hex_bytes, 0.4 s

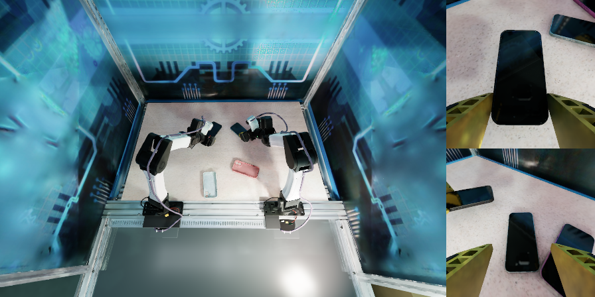R 138 904 643, -53 58 62, 76 0 65, 85. L -105 926 611, 33 76 55, 86 -1 -51, 74. Camera 972, -1 87 50, 100 1 0

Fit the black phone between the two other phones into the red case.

8067FD80480080080016697976C8A8B2B8C551AA64
